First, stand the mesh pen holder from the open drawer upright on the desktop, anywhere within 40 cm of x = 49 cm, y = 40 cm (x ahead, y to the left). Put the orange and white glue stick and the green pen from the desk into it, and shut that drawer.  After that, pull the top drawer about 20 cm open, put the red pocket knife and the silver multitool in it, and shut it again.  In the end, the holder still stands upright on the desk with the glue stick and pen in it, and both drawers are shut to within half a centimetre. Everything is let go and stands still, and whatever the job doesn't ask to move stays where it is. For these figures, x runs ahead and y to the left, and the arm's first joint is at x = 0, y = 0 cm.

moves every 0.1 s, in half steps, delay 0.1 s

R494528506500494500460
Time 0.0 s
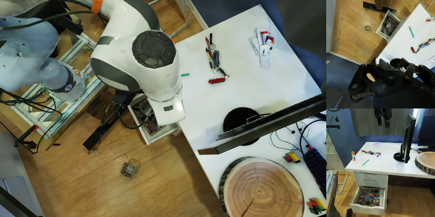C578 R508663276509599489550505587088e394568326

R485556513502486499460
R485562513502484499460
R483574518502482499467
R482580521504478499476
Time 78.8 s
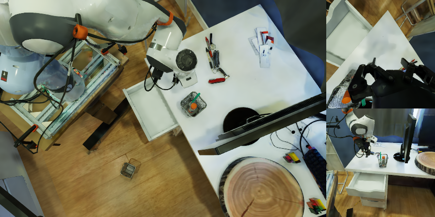C578 R526735343501596528531473591088e447587319

R597516506485472499500
R599520501485470499500
R601522494485470499500
R575522490489478499500
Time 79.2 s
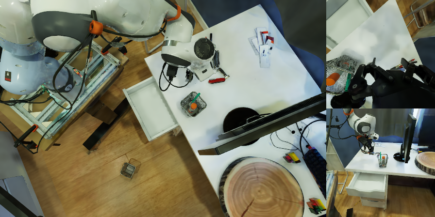C578 R540735344499598520516480597088e453593322

R577522483489480499500
R579524478487478500500
R591522475485474501500
R575520480487478500500e544558498
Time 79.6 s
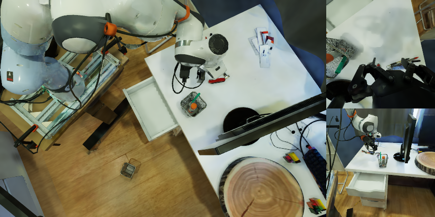C578 R551737342499599514506486599088e459599324

R579522478487476500500e545564496
R577524477489476499500
R576522475490478501500
R572522474492480501500
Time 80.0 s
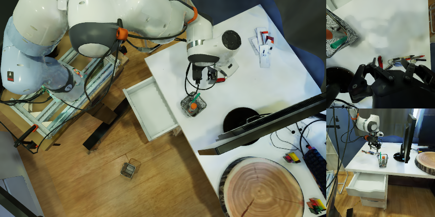C578 R562739340500600507496493600088e464607325

R556518478494482500500
R547516483494482502500
R537514484496484501500
R534512487496484501500
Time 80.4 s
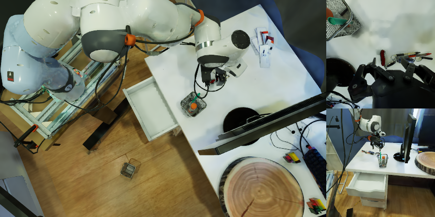C578 R569741338500600503490497599088e468613325

R529512486496486501500
R525510488496486501500
R523510486496486501500
R521510487496486501500
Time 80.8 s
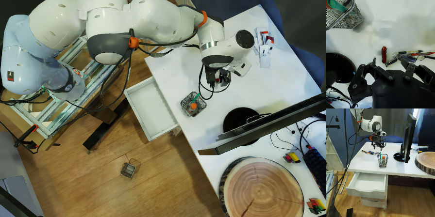C578 R573741337501600501487499599088e469617325

R521510487497488503500
R515508489497490503500
R510508491499490503500
R506506492499492503500
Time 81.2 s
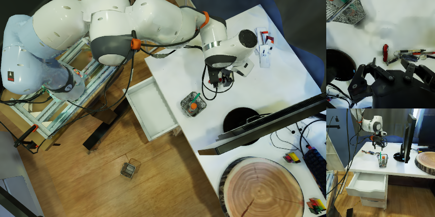C578 R575742337501600500485500599088e470619326

R501506491499492503500
R499506490499492503500
R499504490499492503500
R499504492501494502500
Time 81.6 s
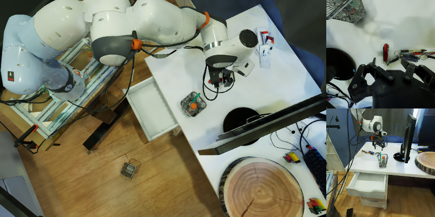C578 R575742336500600500483500599088e471620326

R501502496
hold
hold
hold
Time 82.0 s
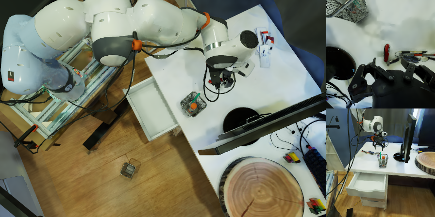C578 R576743336500600499481501598088e471620326

hold
R500524500502502499460
R501544502502502499460
R501544504502502499460
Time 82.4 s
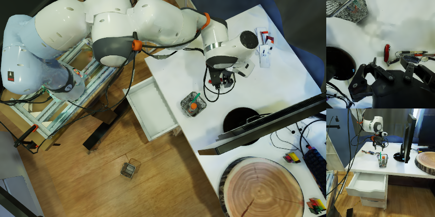C578 R575744335499600499481501598076e471622326

R506550506502502499466
R511546507501502497475
R513544506503502495484
R513538506503502495493
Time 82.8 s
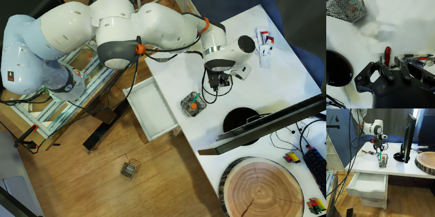C578 R574751335497600499481500598041e473626326

R513532506503502495500
R513524506503502495500
R513522506503502495500
R513520506503502495500
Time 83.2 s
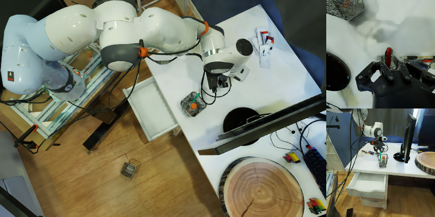C578 R574755335497600499481500598041e474629326

R513520506503502495500
R511520507503502495500
R511516507502502493500
R510510505502502493500
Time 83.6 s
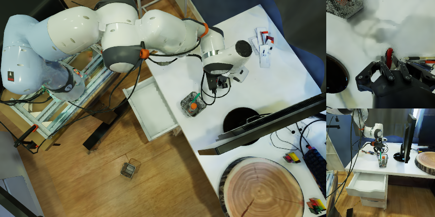C578 R574758335497600499481500598041e474631326

R510504505503502495500
R508502506
R508500506
R506502506
R506502504
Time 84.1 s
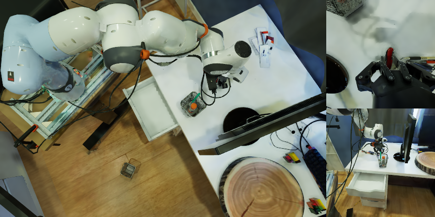C578 R575759335498600499481500598041e474632326

R504502505
R501502504
hold
hold
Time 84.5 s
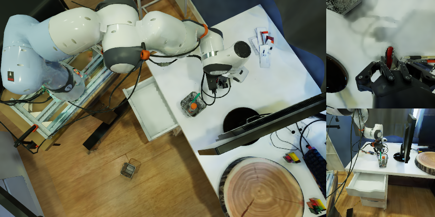C578 R576759336500600500481500598041e474632326

hold
hold
R499500503500502500460
R499498503500502500460
R497500503500502500462
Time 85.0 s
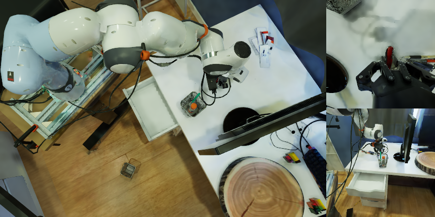C578 R576759336500600500481500598029e474632326

R496502501500502500472
R494502502498502501477
R494502502498502501478
R494502502498500501478
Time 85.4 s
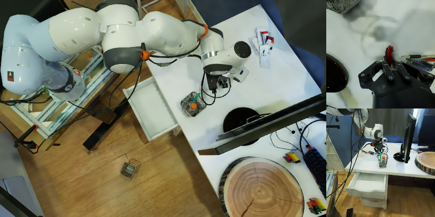C578 R576759336500600500482500598023e474632326

R494502502
R494502502
R494502502
R494502500
R496502499
R496502499
R495502497
R495502497
R495502497
R495502497
R495502497
R495502497
R493468498
R491436497
R464426499500498500490
R439420499500494500490
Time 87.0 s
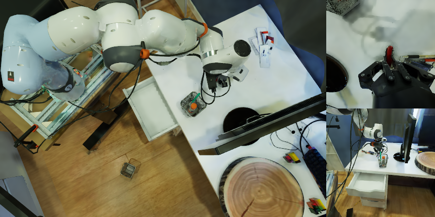C578 R575756337500600500482500598023e473628326

R420426499500492500490
R401442501501490502490
R391454502500488500490
R387464503500486500490
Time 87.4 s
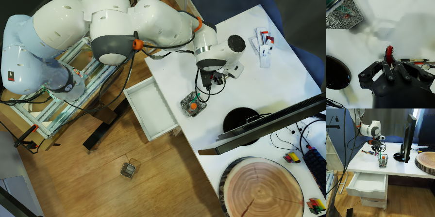C578 R566751337500600500481500598023e470618326

R410468500500486500490
R411468499500486500490
R413468497499484498490
R406468497499484498490
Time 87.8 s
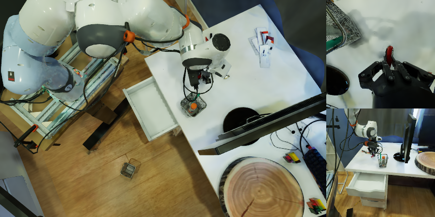C578 R552750338499600501478499598023e465608326

R425468497499484498490
R424468493497484499490
R422470488499482496490
R415472484499482496490
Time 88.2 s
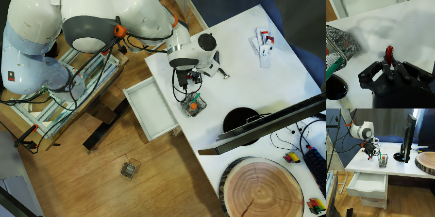C578 R539750338498600501475499597023e460601326

R432472484499482496490
R432472478499482496490
R430472472499482496490
R423474464499482496490
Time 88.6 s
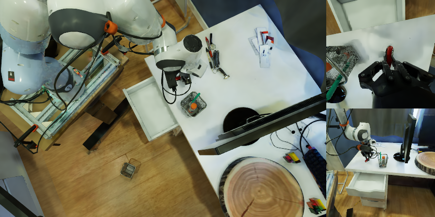C578 R525750337499600500471499596023e456595325

R441474467499484498490
R441476460499484498490
R440476459499482496490
R434480452499480496490
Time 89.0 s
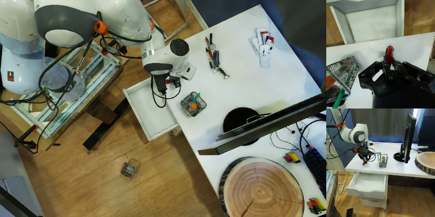C578 R514751332498600500467499594023e452591324

R449480460501482496490
R446480459501484496490
R446480457501482496490
R436480453501482496490
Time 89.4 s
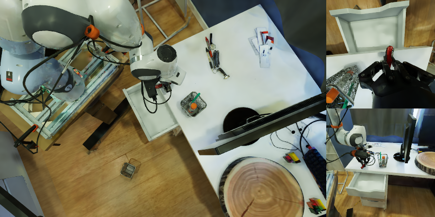C578 R502752327498600500463499593023e449588321

R452480461501484496490
R451486459499484496490
R450492457499482496490
R443498453501480496490
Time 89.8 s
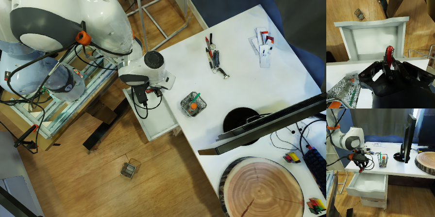C578 R491753321498600500460499592023e447587319

R458496463501484496490
R476518470501486496490
R490542476501486496490
R496568480501486496490
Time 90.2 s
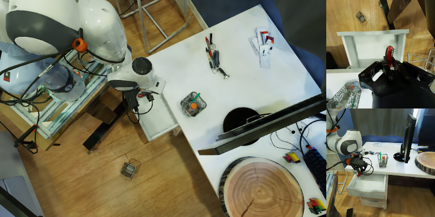C578 R483755317498600500457499591023e448587317

R503564484501488497490
R511576490499488498490
R525586494499488498490
R535596497499488496490
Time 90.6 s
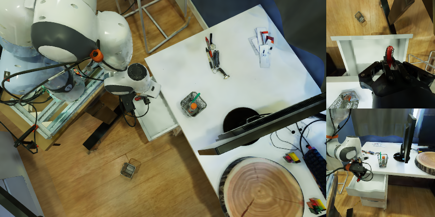C578 R479765315498600500457499590023e456596316

R535584497499488496490
R535590497501490497490
R535590497501490497490
R535588497501492496490
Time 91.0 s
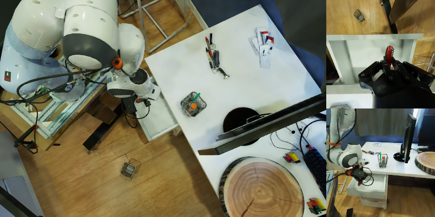C578 R479776315498600500456499590023e465607317

R535582497501492496490
R531566498501492496490
R531556498499492498490
R534546500499492498490
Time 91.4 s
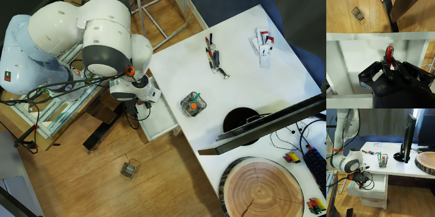C578 R479785315498600500455499589023e469616317

R534540500499492496490
R532534500501492496490
R529532499501494496490
R527530500501494496490
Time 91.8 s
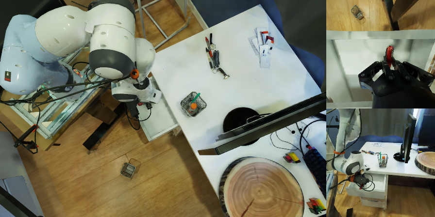C578 R479790315498600500455499589023e472622317

R529530499501494497490
R529530499499494498490
R529522499501494497490
R527516500501494497490
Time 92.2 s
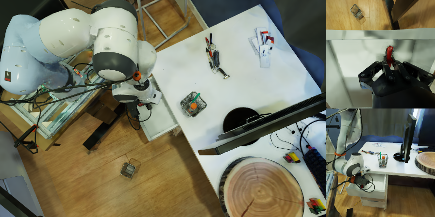C578 R480793315498600500455499589023e473625317

R527512500501494497490
R527508500501494496490
R525508500501494496490
R521506501501494497490
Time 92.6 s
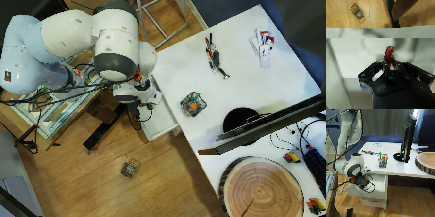C578 R481794315499600500454500589023e473626317

R513506502
R507504502
R503504501
R501504502
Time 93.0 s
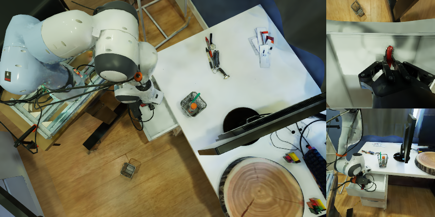C578 R483794315500600500453500588023e473626317

R501504502
R503502501500500500540
R502502499500500500540
R502466499500500500540
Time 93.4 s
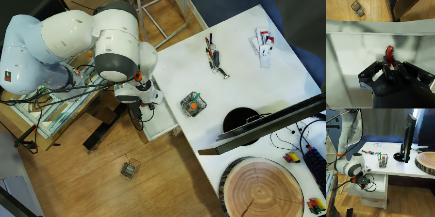C578 R483794315500600500452500588033e473626317

R500500500500500500539
R500500500500500500531
R498502501500500500522
R496500499500500500514
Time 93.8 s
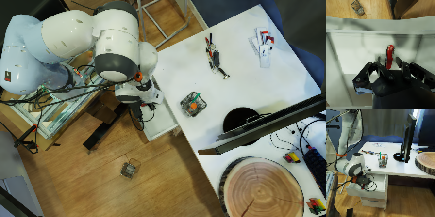C578 R484794315501600500452501588067e473626317

R496498499500500500505
R496496499
R496494501
R496494501
R496460501500500500495
R496424501500500500495
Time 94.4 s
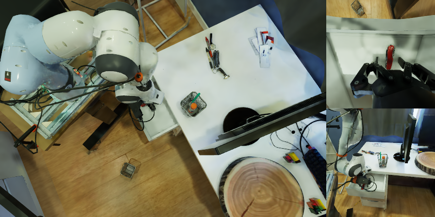C578 R484794315501600500452500588071e472625317

R496376499
R494338500
R489316497
R482352497
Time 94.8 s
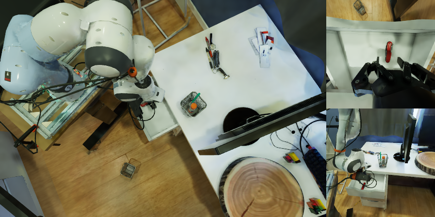C578 R486780315503600500452501588067e467613317

R478350497
R484350503500498506500
R497338509500494506500
R521358525501488504500
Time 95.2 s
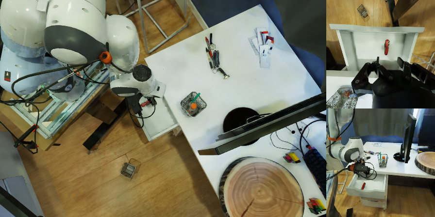C578 R487761316501600500451501587067e454594317

R538382534501482502500
R548410539499480503500
R533444529499484504500
R544464532499482504500
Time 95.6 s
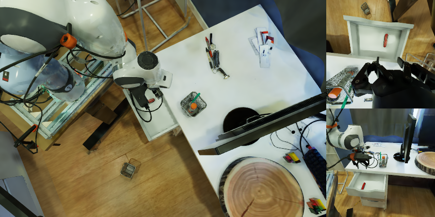C578 R494746321502600500443501582067e442583317

R555474534499478504500
R570478540499476504500
R562484535499480504500
R567488537499480504500
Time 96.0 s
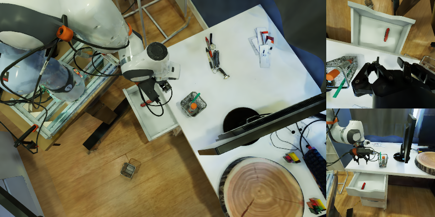C578 R503742327502600500434501575067e441582318

R570494540499478504500
R578496546499476504500
R566500540499480504500
R568502541499480504500
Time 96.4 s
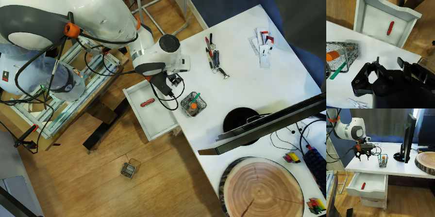C578 R512740332502600500427501568067e443584319

R571502544499478504500
R579502550499474504500
R567502543499480504500
R570506547499478504500
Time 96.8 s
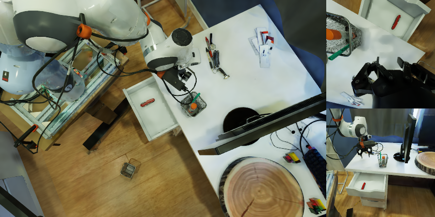C578 R524739338502600500419501558067e448588319

R574508547499476504500
R584510552499474504500
R570510547499480504500
R572510548499480504500
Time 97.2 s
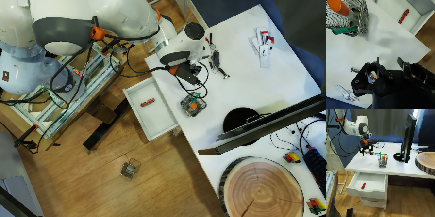C578 R534739343502600500413502549067e453592320

R575512549499478504500
R585510554499474504500
R570510547499480504500
R573512550499478504500
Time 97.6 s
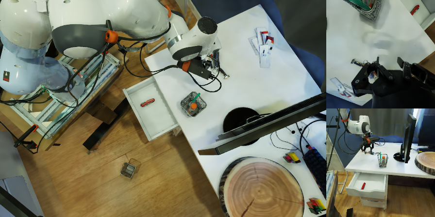C578 R543740348502600500408501540067e458598321

R577512550499478504500
R586512556499474504500
R573510550499480504500
R576512551499478504500
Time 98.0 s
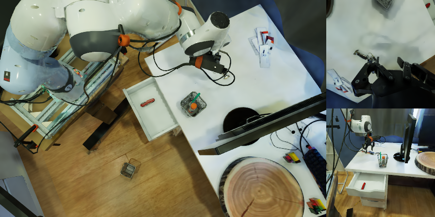C578 R555740354501600500404501527067e464606323

R574512552499478504500
R574512552499478504500
R569512549501482504500
R551512540501486504500
